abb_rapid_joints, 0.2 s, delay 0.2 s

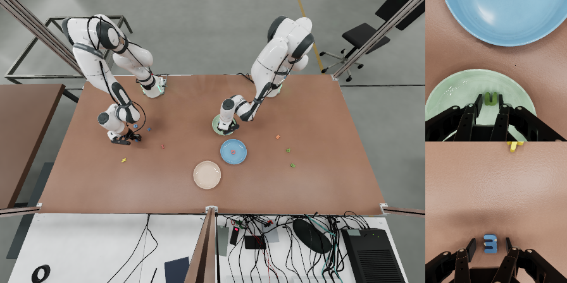R joints 2 19 -10 -141 10 159 -9, 469 -600 13, 0 0 -100, -12 -99 0, 58. L joints -37 28 -10 -122 10 149 -81, 386 112 22, 0 0 -100, 46 -89 0, 34. Camera 854 30 1051, -33 -1 -94, 0 100 -1
T_ROB_R: MoveAbsJ [2.0,18.7,-9.6,-141.3,9.8,159.3,-9.2], vmax, fine, tool0;
T_ROB_R: g_MoveTo 58.2;
T_ROB_L: MoveAbsJ [-36.7,27.9,-10.4,-122.3,9.5,148.8,-81.3], vmax, fine, tool0;
T_ROB_L: g_MoveTo 33.7;

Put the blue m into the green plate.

T_ROB_R: MoveAbsJ [2.1,18.2,-9.7,-141.8,9.9,159.4,-8.8], vmax, fine, tool0;
T_ROB_R: g_MoveTo 0.3;
T_ROB_L: MoveAbsJ [-34.5,21.2,-11.3,-125.4,7.7,145.4,-79.1], vmax, fine, tool0;
T_ROB_L: g_MoveTo 73.5;
